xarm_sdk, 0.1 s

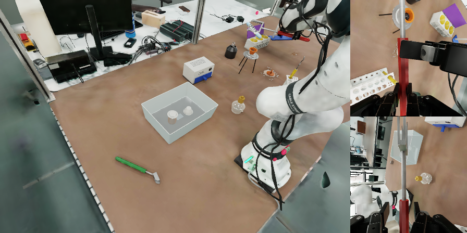R 338 59 375, -16 82 -55, 22 -51 -83, 46. L 269 37 373, 18 -56 -81, 32 -74 59, 16. Camera -57 1133 788, 48 -45 -76, -62 -78 7
right.set_servo_cartesian([337.7, 58.7, 375.0, -123.3, -5.6, 14.8])
right.set_gripper_position(439)
left.set_servo_cartesian([269.0, 36.8, 373.3, 143.9, 2.9, 21.3])
left.set_gripper_position(153)

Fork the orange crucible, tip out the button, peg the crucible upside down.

right.set_servo_cartesian([336.8, 62.6, 372.4, -123.9, -5.1, 14.6])
right.set_gripper_position(441)
left.set_servo_cartesian([269.1, 37.0, 373.2, 144.0, 2.9, 21.3])
left.set_gripper_position(0)
